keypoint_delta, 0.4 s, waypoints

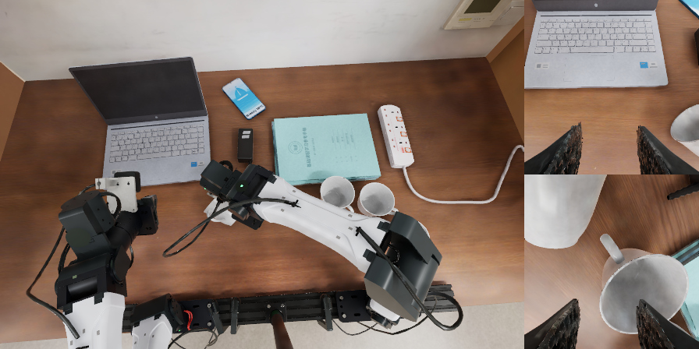R -17 685 181, 5 98 20, 45 -20 87, 42. L -273 616 174, -4 71 70, 100 -1 7, 42. Camera 789, -1 93 36, 100 1 0

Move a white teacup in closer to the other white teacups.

R503535501515499496508502490 L500500500505500500496500500
